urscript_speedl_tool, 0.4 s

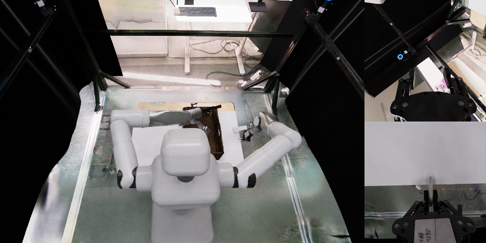R 478 1260 567, -16 99 0, -1 0 100, 6. L 230 963 639, 82 32 47, -50 81 32, 50. Camera 1276, 2 87 49, 100 -2 0

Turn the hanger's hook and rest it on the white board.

speedl(in_tool([-0.003, -0.001, 0.002, 0.00, 0.00, 0.00]), a=5) # right
rq_move(138) # right
speedl(in_tool([0.000, 0.000, 0.000, 0.00, 0.00, 0.00]), a=5) # left
rq_move(73) # left
